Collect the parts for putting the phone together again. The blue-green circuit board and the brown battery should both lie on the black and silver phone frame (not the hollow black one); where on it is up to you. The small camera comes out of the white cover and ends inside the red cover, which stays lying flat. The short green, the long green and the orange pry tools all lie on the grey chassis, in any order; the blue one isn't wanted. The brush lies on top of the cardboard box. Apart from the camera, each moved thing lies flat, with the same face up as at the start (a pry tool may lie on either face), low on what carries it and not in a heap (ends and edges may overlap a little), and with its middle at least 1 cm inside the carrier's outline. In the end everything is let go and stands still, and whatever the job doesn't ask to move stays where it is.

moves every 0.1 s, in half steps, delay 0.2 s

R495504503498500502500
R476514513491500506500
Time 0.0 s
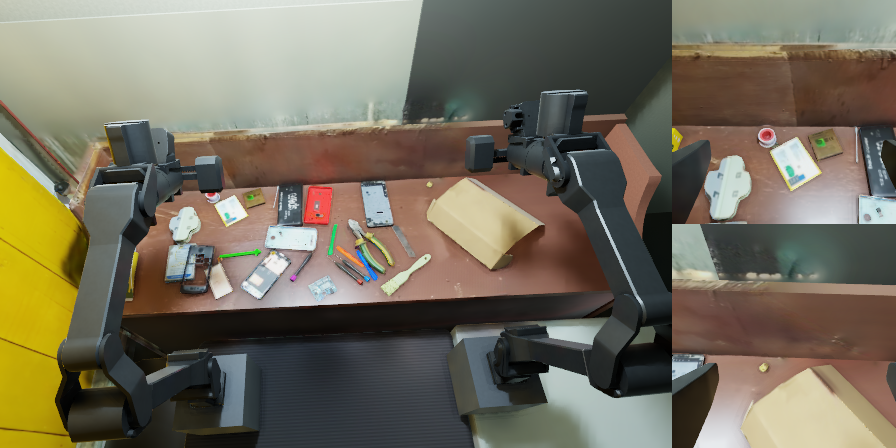C559 R575639378494560580600500508087 L423641369493562578600504505086

R451530527484502512500
R422546537477502515500
R396562541468504515500
R375578535462506514500
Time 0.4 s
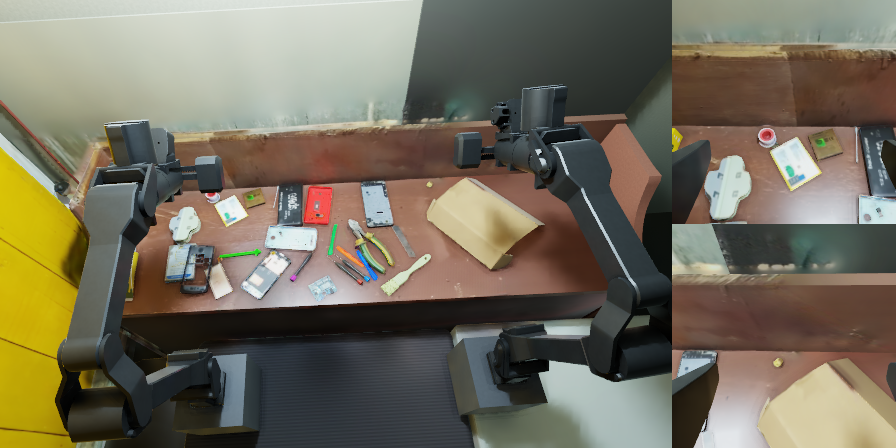C559 R566645383490567573600508506087 L423641369493562578600504505086

R356592525461508510500
R342606509462510506500
R336614490463512500500
R336620470468514495500
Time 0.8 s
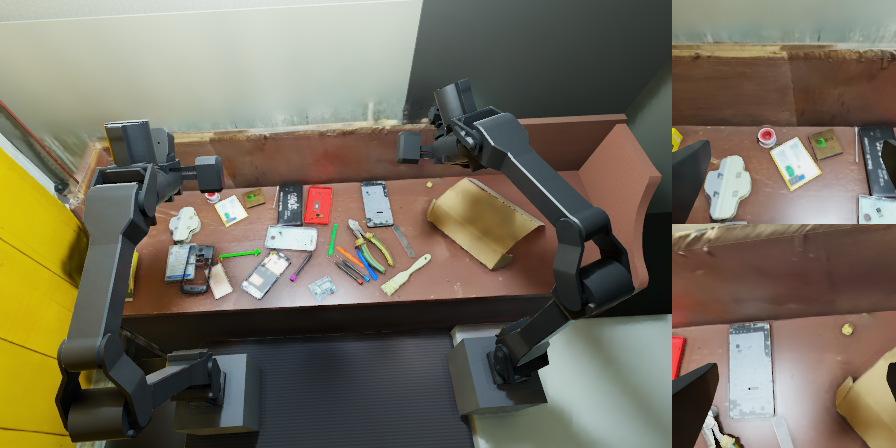C559 R538663388489584554599515498087 L423641369493562578600504505086

R347620453473514489500
R365618441479512486500
R386606436485510485500
R411588439491508488500
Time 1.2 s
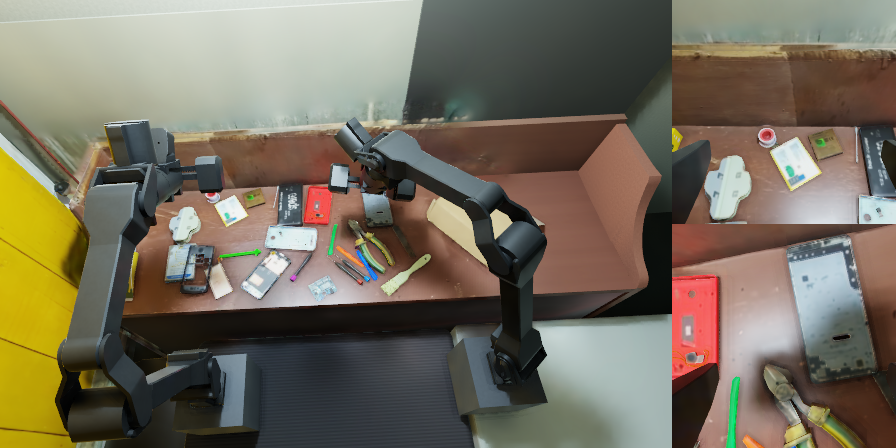C559 R507687378499593537599506486087 L423641369493562578600504505086

R436568450496506491500
R465540471499504494500
R485516489
hold
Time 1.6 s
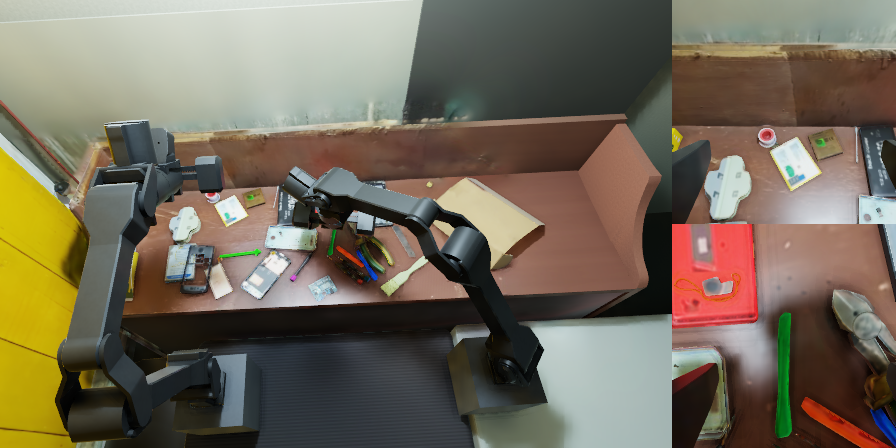C559 R494702368508594533598498482087 L423641369493562578600504505086

hold
hold
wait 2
R498500502500500500460
R497504505500500500460
